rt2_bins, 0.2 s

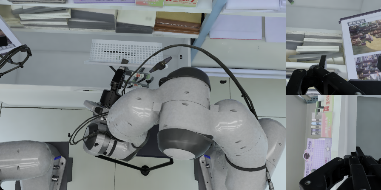R 341 27 501, 89 -36 29, 28 -6 -96, 6. L 348 422 675, 47 0 -88, -2 100 -1, 89. Camera -3 -8 1453, 23 -3 -97, -1 -100 3

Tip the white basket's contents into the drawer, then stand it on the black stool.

0 124 128 131 129 121 129 255 128 128 128 128 128 128 0
